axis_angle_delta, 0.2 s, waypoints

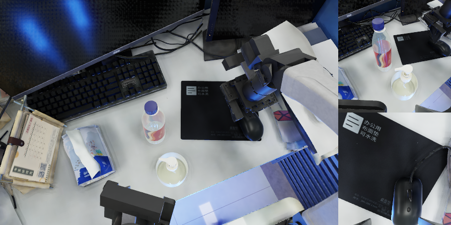R 326 -305 82, 19 4 -98, 6 -100 -3, 74. L 207 32 190, 67 -50 -54, -60 -80 -1, 74. Camera 149 2 754, 36 -14 -92, -36 -93 0

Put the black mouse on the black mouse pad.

right position: -0.1 -1.6 -0.6; rotation: -0.51 0.42 -0.75 6.1; gripper: 7.4
left rotation: 0.02 -0.77 0.63 0.1
